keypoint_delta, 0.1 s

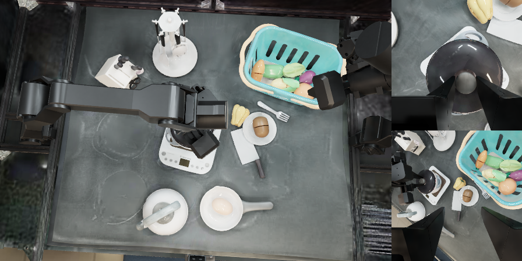R 255 613 215, -47 87 12, 84 40 37, 49. L -12 787 183, 16 98 12, 60 0 -80, 24. Camera 908, 0 98 21, 100 0 0

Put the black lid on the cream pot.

R500500500496498499504502502 L500503501497499504504499495
